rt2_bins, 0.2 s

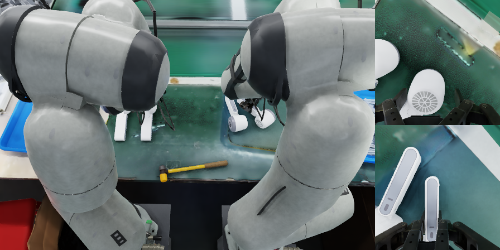R 446 -229 26, -2 -8 -100, 68 -73 5, 22. L 444 167 35, 8 -7 -99, 56 -83 10, 85. Camera -99 -5 907, 47 3 -88, 2 -100 -2

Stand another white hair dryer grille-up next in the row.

0 128 128 128 128 128 128 254 128 128 128 128 129 129 10
